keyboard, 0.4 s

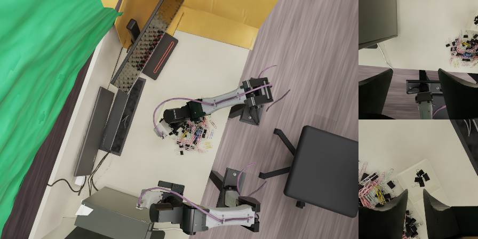R -45 1371 65, -57 76 -32, -61 -12 78, 29. L -38 1151 -231, -44 89 11, 25 0 97, 87. Camera 1461, 0 100 6, 100 0 0

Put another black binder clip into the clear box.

R> d29 f2 w1 k7 e13 j5
